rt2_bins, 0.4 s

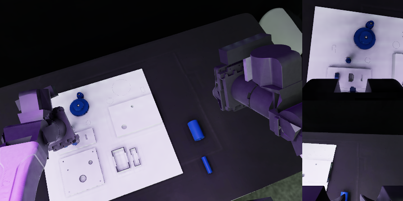R 340 -248 230, 76 1 -65, 0 -100 0, 28. L 427 142 76, 40 -11 -91, 1 -99 12, 9. Camera 157 10 761, 39 -16 -91, -40 -92 -1

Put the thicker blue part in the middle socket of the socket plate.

0 128 128 128 128 128 128 159 134 130 111 127 129 127 255
